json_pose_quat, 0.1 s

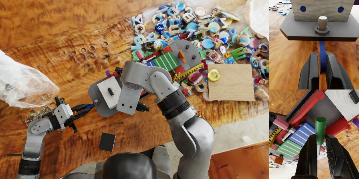R 292 4 183, 17 3 -99, 24 97 7, 11. L 234 156 55, 49 -82 -29, -86 -51 0, 7. Camera 117 -2 846, 23 1 -97, 4 -100 0
{"right": {"position": [0.292, 0.004, 0.183], "rotation": [0.081, 0.126, 0.988, 0.026], "gripper": 0.011}, "left": {"position": [0.234, 0.156, 0.055], "rotation": [0.295, 0.699, -0.395, 0.518], "gripper": 0.007}}

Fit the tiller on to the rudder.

{"right": {"position": [0.284, 0.013, 0.181], "rotation": [0.083, 0.091, 0.992, 0.031], "gripper": 0.000}, "left": {"rotation": [0.296, 0.699, -0.395, 0.517], "gripper": 0.000}}
